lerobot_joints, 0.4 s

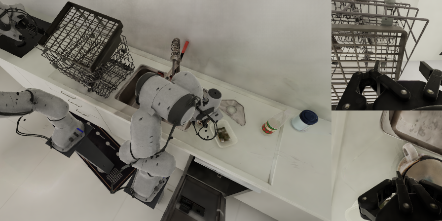R joints 7 11 -24 -147 12 157 41, 428 -451 289, 2 0 -100, 94 34 1, 8. L joints 3 -37 42 -136 6 130 41, 352 653 638, 49 2 -87, 0 100 2, 89. Camera -160 -481 1370, 45 24 -86, 47 -88 0
{"right_j1.pos": 7.4, "right_j2.pos": 10.8, "right_j3.pos": -24.4, "right_j4.pos": -147.1, "right_j5.pos": 11.9, "right_j6.pos": 157.3, "right_j7.pos": 41.4, "right_grip.pos": 9, "left_j1.pos": 3.3, "left_j2.pos": -37.4, "left_j3.pos": 42.5, "left_j4.pos": -136.0, "left_j5.pos": 6.2, "left_j6.pos": 129.6, "left_j7.pos": 40.6, "left_grip.pos": 100}

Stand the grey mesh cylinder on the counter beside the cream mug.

{"right_j1.pos": 8.2, "right_j2.pos": 8.0, "right_j3.pos": -25.8, "right_j4.pos": -147.5, "right_j5.pos": 8.8, "right_j6.pos": 155.2, "right_j7.pos": 43.5, "right_grip.pos": 39, "left_j1.pos": 3.3, "left_j2.pos": -37.4, "left_j3.pos": 42.5, "left_j4.pos": -136.0, "left_j5.pos": 6.2, "left_j6.pos": 129.6, "left_j7.pos": 40.6, "left_grip.pos": 100}
